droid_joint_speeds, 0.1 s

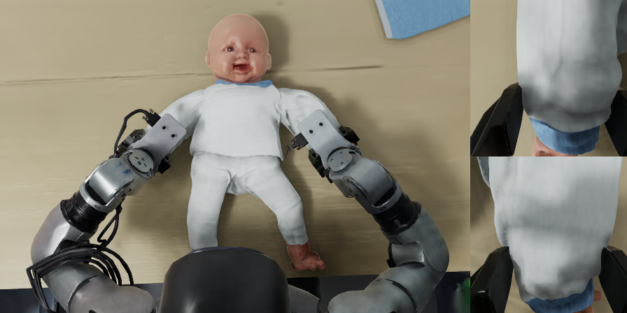R joints -40 -44 21 -21 54 87 -15, 279 -167 32, 45 3 -89, 56 -79 25, 58. L joints -42 52 -27 -23 -58 87 15, 272 163 25, 40 -5 -91, -65 -72 -24, 56. Camera 149 2 861, 12 1 -99, 0 -100 -1

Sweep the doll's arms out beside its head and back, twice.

[0.24, 0.74, -0.29, 0.48, 2.25, -0.14, -3.13, 0.76, 0.26, -0.57, 0.08, 0.44, -2.51, -0.37, 3.34, 0.80]
